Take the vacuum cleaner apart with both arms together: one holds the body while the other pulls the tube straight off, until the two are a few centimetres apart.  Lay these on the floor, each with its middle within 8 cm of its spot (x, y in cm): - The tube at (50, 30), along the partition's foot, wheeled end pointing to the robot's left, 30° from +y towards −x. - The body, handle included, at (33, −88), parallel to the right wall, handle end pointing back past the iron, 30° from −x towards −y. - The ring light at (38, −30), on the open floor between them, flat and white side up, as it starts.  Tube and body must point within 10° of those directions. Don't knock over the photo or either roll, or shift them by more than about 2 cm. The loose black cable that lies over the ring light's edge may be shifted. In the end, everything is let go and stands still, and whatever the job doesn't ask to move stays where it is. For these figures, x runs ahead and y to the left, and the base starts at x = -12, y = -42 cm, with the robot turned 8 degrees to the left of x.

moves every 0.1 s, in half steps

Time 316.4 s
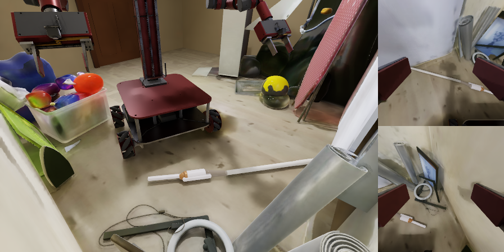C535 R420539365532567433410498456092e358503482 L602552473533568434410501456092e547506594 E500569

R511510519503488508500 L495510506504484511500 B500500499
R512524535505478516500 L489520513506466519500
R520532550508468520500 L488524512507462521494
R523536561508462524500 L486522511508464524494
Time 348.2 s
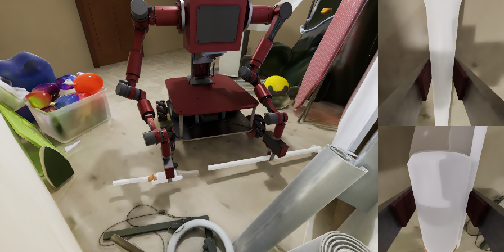C535 R468706424501600500527500404056e424609485 L622706463501600499526499404026e593602530 E500568

R498482501 L508480502
R498490500 L504492501
hold
hold
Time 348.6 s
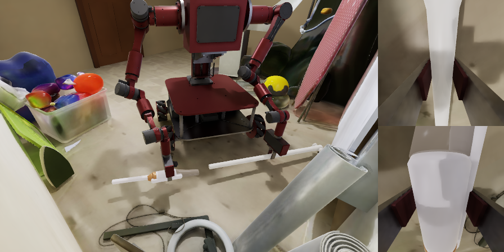C535 R468704424501600500527500404056e422609485 L623704463501600499527499404026e592602531 E500568

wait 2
R482486498500502502490 L500494500
R463470493500506502490 L500490500
R439460496500512500490 L500488500
R423458504500514500490 L500486498
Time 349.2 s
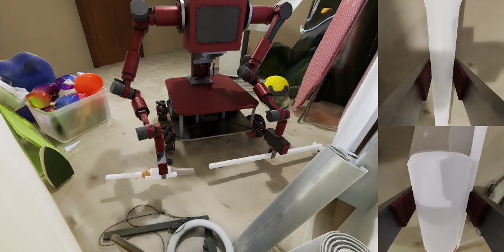C535 R459697423500600500521500402056e415609487 L623702463500600499528499404026e591602531 E500568

R422470518500524502490 L503486497
R427482530500536502490 L503488495
R436494534502536500490 L506490493500494500490
R444500536500534500490 L506492493500490500490
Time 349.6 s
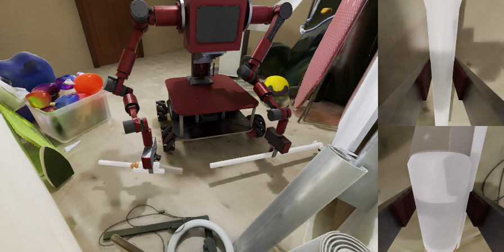C535 R444693429500600500496500400056e403609495 L624700463500600500530500405026e591601530 E500568

R447502543500536500490 L506492491500488500490
R443502548502536500490 L507494489500488500490
R438502553500538500490 L509496488500486500490
R434502560500538500490 L511496488500486500490
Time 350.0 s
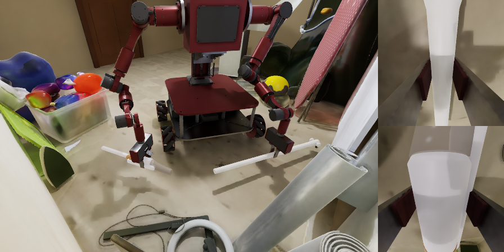C535 R432693439500600500468500405056e394609507 L624698460500600500539500408026e592600528 E500568

R427504571502536500490 L510496486500488500490
R423502574500536500490 L512498484500488500490
R422504578500536500490 L512498484500488500490
R421504580502534500490 L512498486500488500490
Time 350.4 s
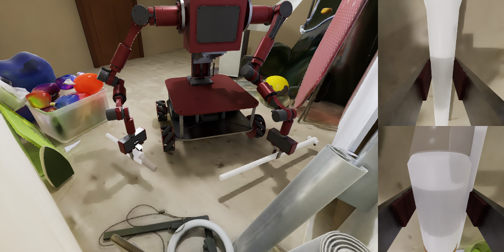C535 R416694455500600500443501418056e383606524 L627698458500600500547500412026e594599524 E500568

R439502564502530500490 L509500488500490500490
R453500548500526500490 L507500489500492500490
R476502525500512500490 L503500495
R494502509
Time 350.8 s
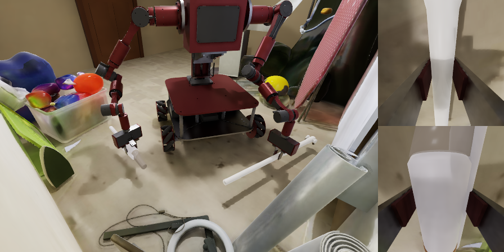C535 R408694463500600501431501428056e378603533 L628698456500600500551500414026e596599523 E500568

hold
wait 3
B504499505
B507499511
B511499516
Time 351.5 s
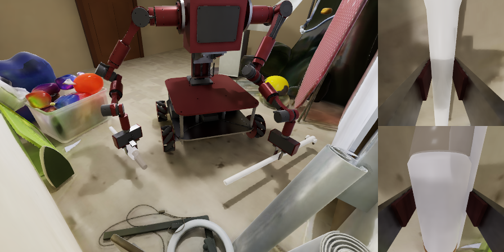C535 R409694461500600501431501427056e379603531 L629698456500600500552500415026e596599522 E500568

B513498519
B514498521
B514497521
B514497521
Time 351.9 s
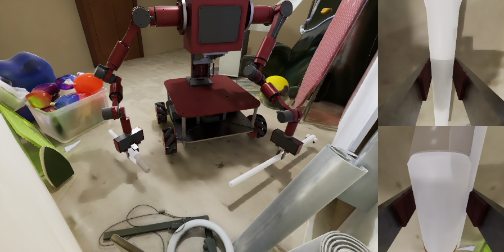C535 R413694453500600501434501425056e380603522 L633698457500600500555500417026e598599522 E500568

B514497521
B514497522
B514497522
B514497522
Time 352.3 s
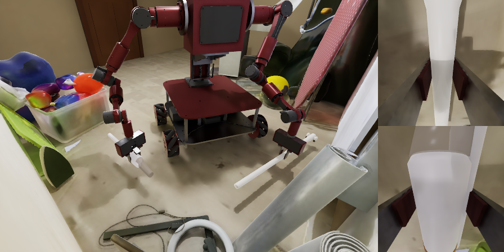C535 R418694445500600501437501422056e382603513 L637698457500600500559500419026e600599521 E500568

B514498522
B514498522
B514498522
B514497521
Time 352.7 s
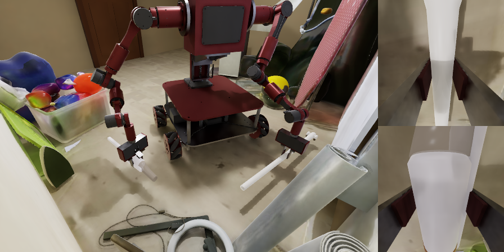C535 R423694438500600501440501420056e384603504 L642698458500600500562500421026e601599520 E500568

B514497521
B514497521
B514497522
B514497522
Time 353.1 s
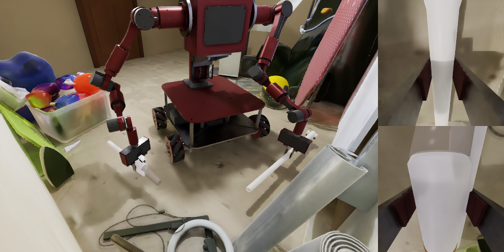C535 R428694430500600501444501417056e387603495 L646698459500600500565500424026e603599520 E500568

B513497522
B513497522
B513497521
B514497522
